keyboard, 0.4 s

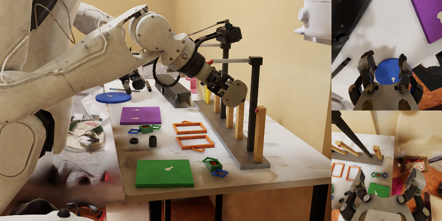R 155 235 891, 78 60 19, 25 -2 -97, 120. L -126 401 1593, 37 91 -17, -51 5 -86, 65. Camera 445, 0 29 96, 100 0 0

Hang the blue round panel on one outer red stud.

L> a40 r4 s36 i15 e1 x21
